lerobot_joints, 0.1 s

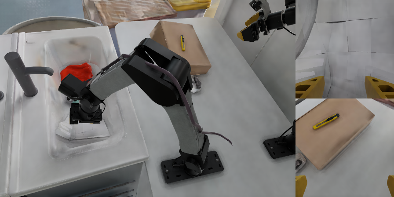R joints -3 92 77 -38 -32 -33, 417 -125 214, 55 51 -66, 67 -74 -2, 94. L joints 51 118 67 -19 -1 53, 258 530 -31, 18 27 -94, 1 -96 -27, 47. Camera -169 448 670, 56 -21 -80, -23 -97 9
{"right_j1.pos": -2.5, "right_j2.pos": 91.7, "right_j3.pos": 77.4, "right_j4.pos": -37.6, "right_j5.pos": -31.6, "right_j6.pos": -32.8, "right_grip.pos": 100, "left_j1.pos": 51.5, "left_j2.pos": 118.3, "left_j3.pos": 66.6, "left_j4.pos": -19.5, "left_j5.pos": -0.8, "left_j6.pos": 52.9, "left_grip.pos": 50}

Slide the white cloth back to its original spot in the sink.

{"right_j1.pos": -2.5, "right_j2.pos": 91.7, "right_j3.pos": 77.4, "right_j4.pos": -37.6, "right_j5.pos": -31.6, "right_j6.pos": -32.8, "right_grip.pos": 100, "left_j1.pos": 52.1, "left_j2.pos": 122.1, "left_j3.pos": 66.3, "left_j4.pos": -17.6, "left_j5.pos": -0.8, "left_j6.pos": 53.0, "left_grip.pos": 51}
